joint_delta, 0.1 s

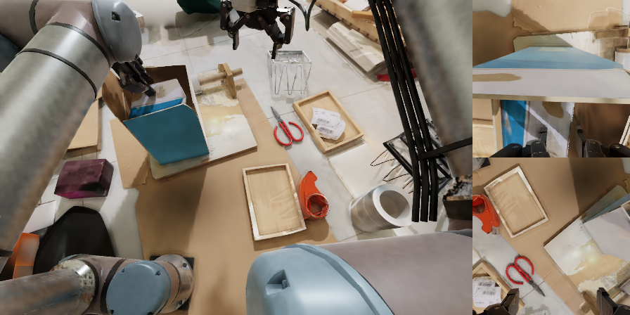R joints 98 -84 73 -79 -90 27, 506 -16 403, -1 0 -100, 32 95 0, 87. L joints 88 -96 101 -101 -106 71, 475 257 324, 9 -29 -95, 96 29 0, 35. Camera 72 -1 760, 42 4 -91, 4 -100 -3

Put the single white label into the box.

R500500500500500500501 L500502506492501500499
